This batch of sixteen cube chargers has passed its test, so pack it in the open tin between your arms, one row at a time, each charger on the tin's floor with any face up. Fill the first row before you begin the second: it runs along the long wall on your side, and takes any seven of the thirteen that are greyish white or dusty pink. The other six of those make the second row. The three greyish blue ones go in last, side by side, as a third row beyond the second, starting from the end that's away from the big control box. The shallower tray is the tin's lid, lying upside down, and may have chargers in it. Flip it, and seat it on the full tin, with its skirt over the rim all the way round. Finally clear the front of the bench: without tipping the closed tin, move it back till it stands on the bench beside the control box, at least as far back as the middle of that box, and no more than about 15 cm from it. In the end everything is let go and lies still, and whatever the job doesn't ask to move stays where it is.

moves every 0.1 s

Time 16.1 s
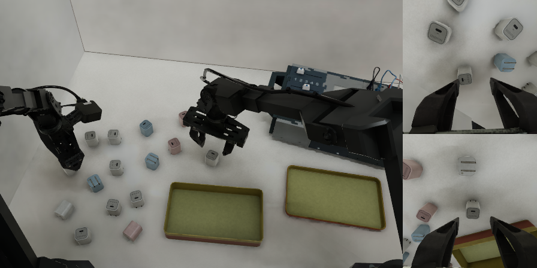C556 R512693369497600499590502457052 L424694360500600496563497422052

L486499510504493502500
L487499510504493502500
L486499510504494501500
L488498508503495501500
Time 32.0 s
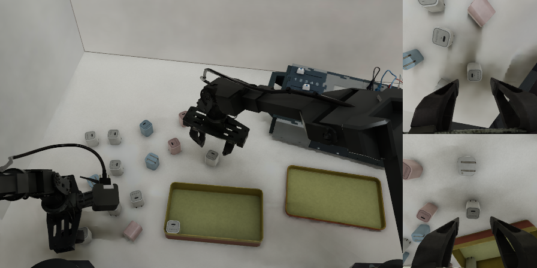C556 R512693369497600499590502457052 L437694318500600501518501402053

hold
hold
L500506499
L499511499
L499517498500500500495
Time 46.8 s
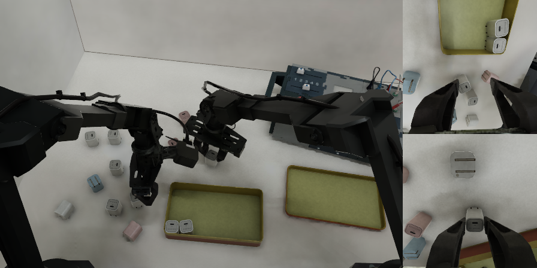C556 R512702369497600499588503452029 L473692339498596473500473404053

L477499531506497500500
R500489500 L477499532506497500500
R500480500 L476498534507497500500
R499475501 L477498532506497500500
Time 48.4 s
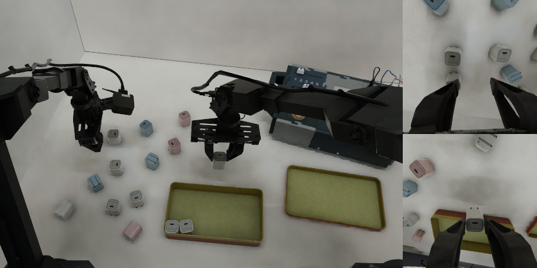C556 R516688358490599488599511501029 L436694376500600493516493401053

R508496487499485505490 L476501532508496501500
R509497484498481505490 L477500532509496500500
R510496482498480506490 L485497524507497500500
R510497482498480506490 L492496516505498500500
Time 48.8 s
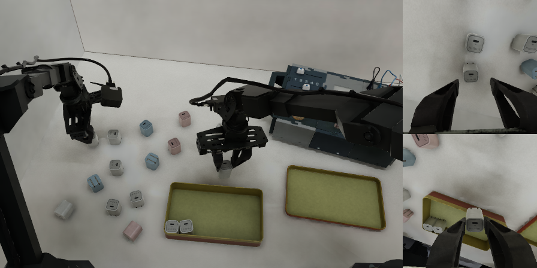C556 R519687352488598483595516525029 L429695382500600498520498402053

R510497481498480506490 L499495511503499501500
R510498481498479506490 L501494509
R509498481497479505490 L500493509
R510498481497479505490 L501494509
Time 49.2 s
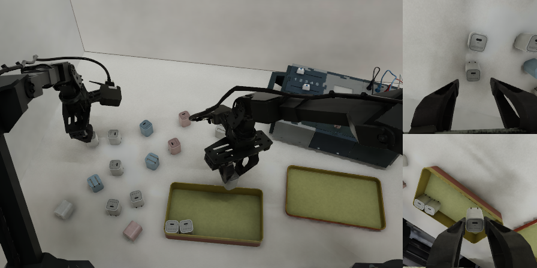C556 R522687345487596477584523550029 L429695383499600499520499402053

R511499479497479505490 L501495507
R511499480497480506490 L501496505
R510499479497480506490 L501497502
R511500479496479505490 L501498502
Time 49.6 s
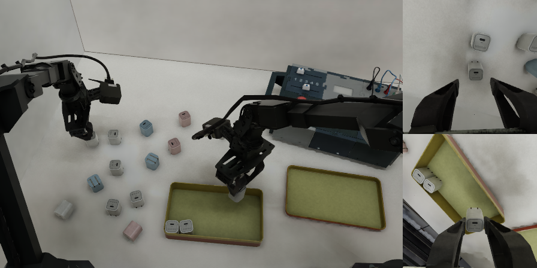C556 R526687337489595470566530569029 L429695384499600500521500402053

R511502478496479505490 L501498501
R511502478496479505490 L501498501
R510503479497479505490
R509502479497480505490
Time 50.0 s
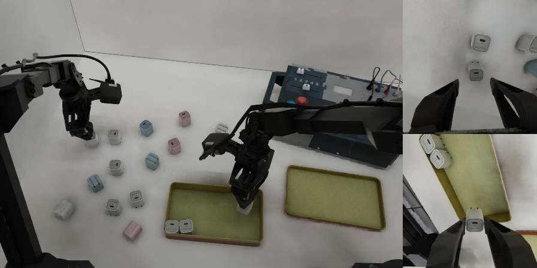C556 R530688331492593465543535583029 L429695384499600500520501402053

R506502484497486503490
R504501485497489503490
R504502486498489503490
R504502486498489502490
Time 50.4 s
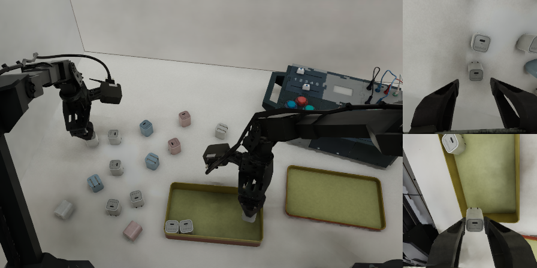C556 R532688326494592462530538588029 L429695384499600500520501402053

R503502487498490502490
R502501490498493501490
R503501491498491502490
R504502490497488503490
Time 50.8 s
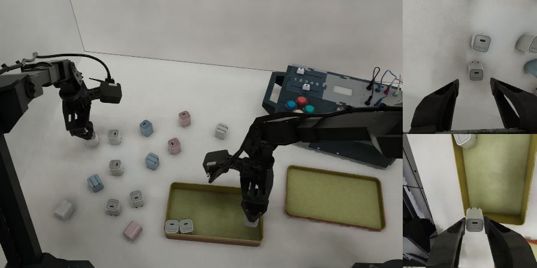C556 R533688324496592460519540590029 L429694384499600501521501402053

R504502489497486503490
R503502490497489502490
R501502492498494501490
R501502495498497500490
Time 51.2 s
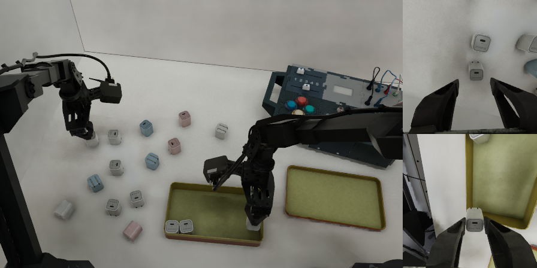C556 R534688322498591459509541591029 L429694384499600501521501402053

R501502496
R500502496
R500502497
R501502497
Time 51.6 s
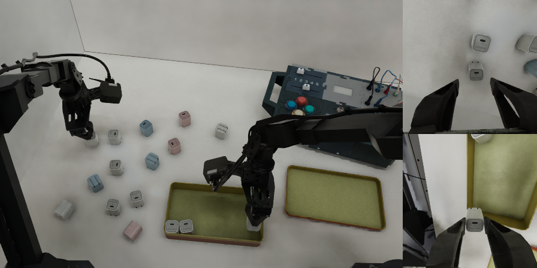C556 R534688322498591459508541591029 L429694384499600501521501402053

R500501497
R500501498
R500502499
R501501499
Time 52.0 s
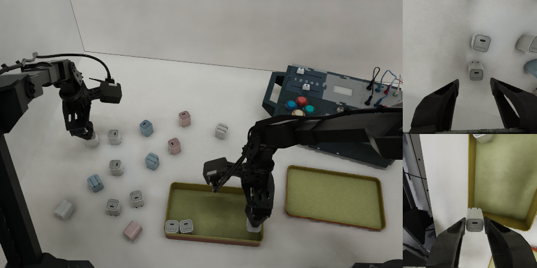C556 R534688321499591458508542590029 L429694384499600501521501402053

hold
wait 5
R499505499
R500509498
R500517498
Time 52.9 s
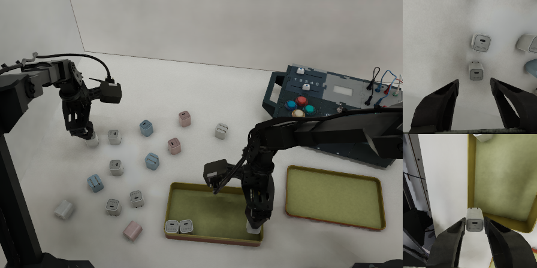C556 R534690321498591458508542590029 L429694384499600501521501402053

R500521499
R500517499
R501515500
R501514500
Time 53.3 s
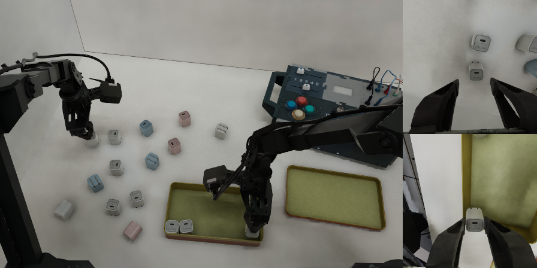C556 R534696321499591458508542590029 L429694384499600501521501402053

R501513500
R501510500
R504506500
R507504500
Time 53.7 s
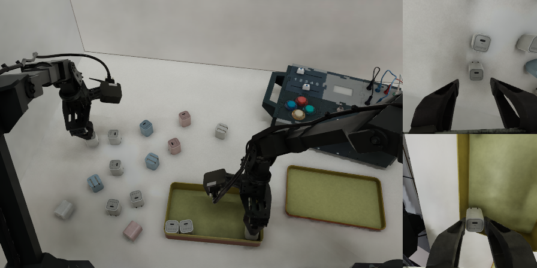C556 R534699321499591458507542590029 L429694384499600501521501402053

R508504500
R506504500
R504503500
R503502499
